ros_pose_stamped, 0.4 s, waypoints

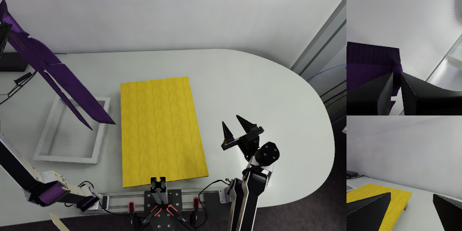R 242 -268 285, 93 36 -5, 36 -93 5, 62. L 318 330 669, 82 -53 21, -53 -55 64, 12. Camera -100 -25 1004, 46 -3 -89, -5 -100 1
right_pose: {position: {x: 0.2423, y: -0.2679, z: 0.2854}, orientation: {x: -0.710, y: -0.148, z: -0.680, w: 0.109}}
right_gripper: {position: 0.0619}
left_pose: {position: {x: 0.3178, y: 0.3303, z: 0.6690}, orientation: {x: 0.627, y: 0.044, z: 0.620, w: 0.470}}
left_gripper: {position: 0.0116}

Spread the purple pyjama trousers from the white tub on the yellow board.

right_pose: {position: {x: 0.2425, y: -0.2660, z: 0.2923}, orientation: {x: -0.708, y: -0.161, z: -0.676, w: 0.123}}
right_gripper: {position: 0.0567}
left_pose: {position: {x: 0.3176, y: 0.2752, z: 0.6710}, orientation: {x: 0.626, y: -0.009, z: 0.578, w: 0.523}}
left_gripper: {position: 0.0000}
